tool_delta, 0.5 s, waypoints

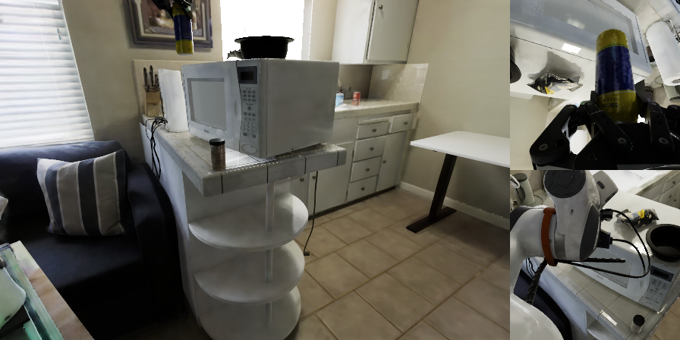R -237 -176 943, 30 72 62, -90 0 43, 58. Camera 271, 0 36 93, 100 1 0

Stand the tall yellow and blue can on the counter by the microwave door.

R660507652499498499459
